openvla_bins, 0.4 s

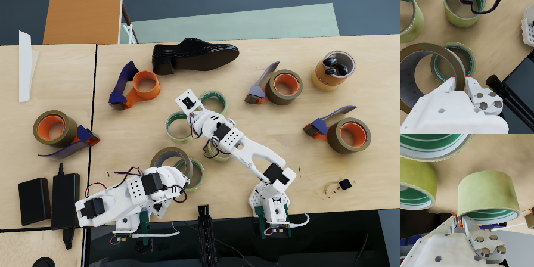R -33 -42 648, -50 -28 82, -73 64 -23, 3. L -34 116 569, 30 14 94, 75 57 -32, 7. Camera 696, 2 -26 -96

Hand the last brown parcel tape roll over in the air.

128 132 143 128 127 128 0 129 130 128 128 132 127 0
